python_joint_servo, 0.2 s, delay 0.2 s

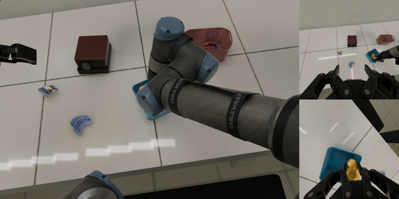R joints -45 -107 -108 -50 101 178, 455 40 102, -9 19 -98, -73 66 19, 42. L joints -46 -53 -111 -85 70 41, 377 351 421, 47 -2 -88, -1 -100 2, 88. Camera -1 3 866, 51 6 -86, 1 -100 -6
right.servo_j([-0.788, -1.871, -1.891, -0.880, 1.764, 3.104])
right.gripper.move(0.042)
left.servo_j([-0.794, -0.932, -1.941, -1.488, 1.218, 0.714])
left.gripper.move(0.088)

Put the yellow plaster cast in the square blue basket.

right.servo_j([-0.789, -1.926, -1.932, -0.787, 1.763, 3.104])
right.gripper.move(0.002)
